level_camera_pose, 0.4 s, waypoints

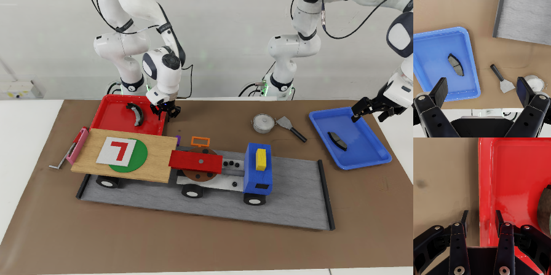R -175 879 741, -18 98 3, -98 -19 6, 40. L 543 585 504, -1 99 10, -100 -1 -4, 88. Camera 907, 3 81 58, 100 -3 0
R456720435482598503402481506040 L636646376499599510400499496088

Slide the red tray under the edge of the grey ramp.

R454721434479598501402479505040
